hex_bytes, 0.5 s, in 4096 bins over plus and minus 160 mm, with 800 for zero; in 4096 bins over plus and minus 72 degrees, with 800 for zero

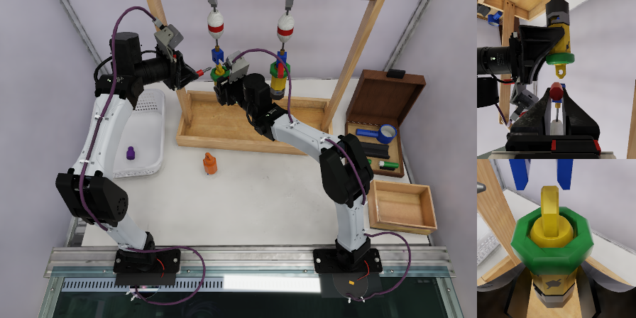R -69 693 673, -59 8 80, 81 0 59, 44. L -140 589 616, 78 27 57, -60 3 80, 16. Camera 948, -2 87 50, 100 2 0

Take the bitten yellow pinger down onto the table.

7F38068017FD7FB7F7A9D7FA8028058037F87FBFFF
